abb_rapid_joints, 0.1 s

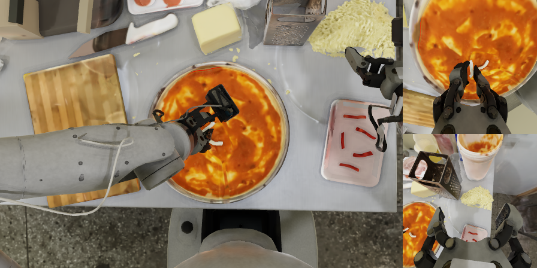R joints -69 -50 84 -135 -57 26 79, 456 -237 224, 80 13 -58, 14 -99 -3, 121. L joints 145 59 -128 -126 -19 20 -22, 312 86 62, 19 -29 -94, -83 -55 0, 8. Camera 302 11 833, -1 11 -99, 0 -99 -11
T_ROB_R: MoveAbsJ [-69.4,-50.4,83.7,-135.1,-56.6,26.1,79.5], vmax, fine, tool0;
T_ROB_R: g_MoveTo 120.6;
T_ROB_L: MoveAbsJ [144.7,59.3,-128.1,-125.9,-18.5,19.8,-21.6], vmax, fine, tool0;
T_ROB_L: g_MoveTo 8.1;

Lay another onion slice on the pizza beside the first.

T_ROB_L: MoveAbsJ [146.8,59.9,-129.2,-125.3,-18.3,21.4,-21.6], vmax, fine, tool0;
T_ROB_L: g_MoveTo 0.0;
